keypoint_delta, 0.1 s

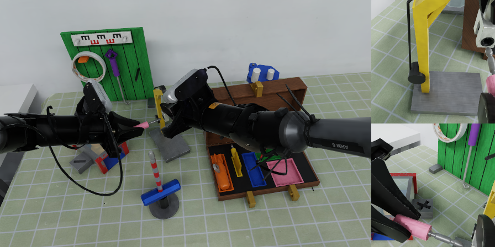R -60 417 423, -72 35 60, 64 -1 77, 13. L -134 450 387, 77 50 40, 47 0 -88, 13. Camera 588, -4 75 66, 100 5 0

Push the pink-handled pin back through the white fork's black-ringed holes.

R500500500508500510492500490 L500504501496497512508497488
